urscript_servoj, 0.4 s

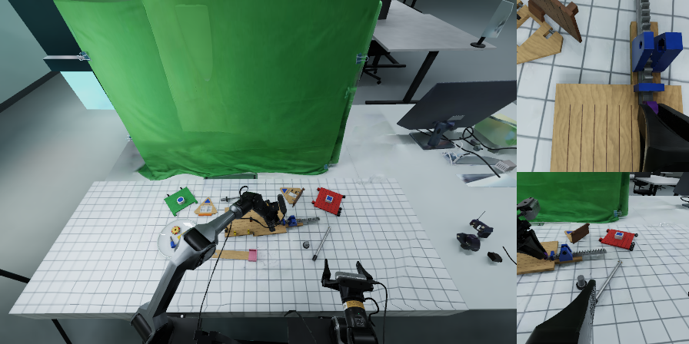R joints -2 2 1 -13 14 8, 177 -312 149, 95 -9 -31, -8 -100 4, 99. L joints -37 138 -117 -23 53 55, 394 -107 39, 5 -48 -87, -99 -13 1, 10. Camera -58 -43 899, 65 2 -76, 2 -100 -1
servoj([-0.0339, 0.0368, 0.0197, -0.2226, 0.2490, 0.1361]) # right
rq_move(0) # right
servoj([-0.6540, 2.4124, -2.0404, -0.4073, 0.9294, 0.9618]) # left
rq_move(230) # left

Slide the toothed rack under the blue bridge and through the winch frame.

servoj([-0.6663, 2.4249, -2.0608, -0.4164, 0.9184, 0.9581]) # left
rq_move(255) # left
